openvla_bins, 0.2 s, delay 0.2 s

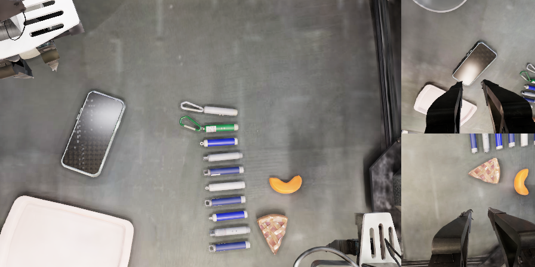R 197 188 559, -32 15 93, -1 -99 15, 19. L -218 -91 504, -9 16 98, 92 -36 14, 25. Camera 701, 7 -16 -98

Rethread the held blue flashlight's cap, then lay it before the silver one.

done
